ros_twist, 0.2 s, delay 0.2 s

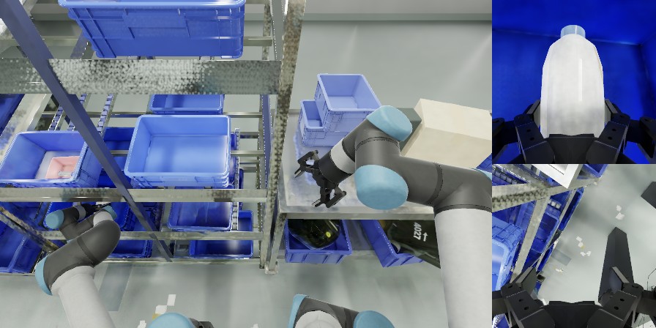R 326 -105 387, 13 37 -92, -84 -46 -30, 85. L 665 864 -238, 70 -18 -69, -8 -98 18, 68. Camera -74 65 946, 66 0 -75, 0 -100 0

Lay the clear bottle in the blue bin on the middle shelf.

right_twist: {linear: {x: 0.000, y: 0.000, z: 0.000}, angular: {x: 0.00, y: 0.00, z: 0.00}}
right_gripper: {position: 0.085}
left_twist: {linear: {x: 0.006, y: 0.002, z: -0.014}, angular: {x: -0.02, y: 0.05, z: -0.02}}
left_gripper: {position: 0.028}
